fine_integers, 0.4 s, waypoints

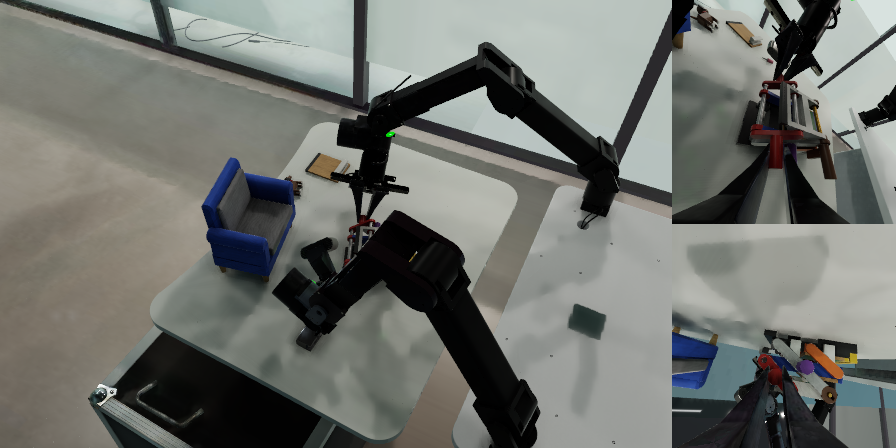R 426 -32 65, -18 71 -68, -92 -37 -15, 15. L 375 100 67, 6 -92 -39, -74 -30 60, 15. Camera 58 757 1024, 32 -58 -75, -88 -48 0
42611,-3194,6490,-20894,13072,7674,1451,37528,10020,6671,18606,-7806,6041,1486

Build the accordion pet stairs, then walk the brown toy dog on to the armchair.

42474,-2945,6586,-20984,13154,7645,0,37518,10022,6670,18617,-7827,6056,0
